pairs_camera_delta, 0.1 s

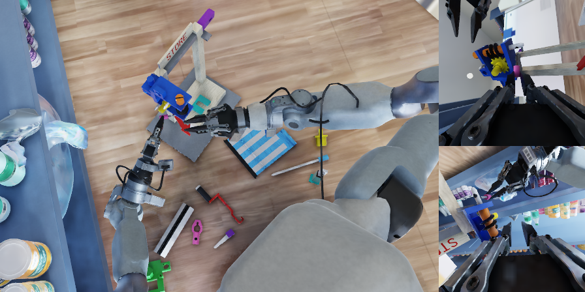R -81 -53 1115, -99 14 -3, 13 86 -48, 23. L -162 -75 1201, 36 -93 -9, -6 -12 99, 12. Camera 1433, 0 -27 -96

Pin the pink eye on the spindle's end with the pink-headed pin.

R: position x=+0 y=+0 z=+0 rotation rx=-0.1 ry=-0.1 rz=+0.2 grip=+1 | L: position x=+2 y=+1 z=+1 rotation rx=-0.1 ry=-0.2 rz=+0.6 grip=-12
